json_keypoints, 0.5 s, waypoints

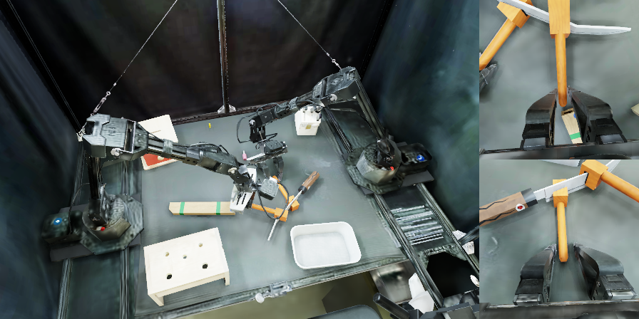R 44 -103 13, -76 -16 -63, -21 98 0, 27. L -48 17 39, -11 -26 -96, -85 52 -4, 14. Camera -510 150 905, 60 -13 -79, -22 -97 -1
{"right": {"points": [135.7, -84.2, 88.4, 48.9, -126.0, 13.3, 39.3, -80.4, 13.4]}, "left": {"points": [-34.7, 48.1, 154.4, -62.7, 25.7, 38.6, -33.8, 8.2, 39.9]}}

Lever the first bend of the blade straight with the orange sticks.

{"right": {"points": [146.0, -91.5, 124.0, 58.2, -129.6, 47.7, 50.9, -82.4, 47.5]}, "left": {"points": [-35.1, 51.6, 153.4, -57.0, 26.7, 37.6, -39.9, 16.4, 38.3]}}
